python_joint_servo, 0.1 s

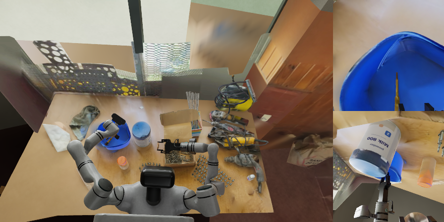R joints 24 114 -71 -94 -92 -93 276, 317 -8 272, 12 94 -32, -94 0 -34, 42. L joints -51 -71 130 75 117 75 -190, 440 331 116, 26 17 -95, -46 -84 -28, 39. Camera -140 -41 1419, 53 0 -85, 5 -100 2
right.servo_j([0.412, 1.988, -1.245, -1.648, -1.603, -1.620, 4.814])
right.gripper.move(0.042)
left.servo_j([-0.888, -1.246, 2.276, 1.315, 2.039, 1.309, -3.324])
left.gripper.move(0.039)

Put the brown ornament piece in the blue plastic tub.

right.gripper.move(0.000)
left.servo_j([-0.839, -1.128, 2.122, 1.352, 1.788, 1.351, -3.201])
left.gripper.move(0.064)
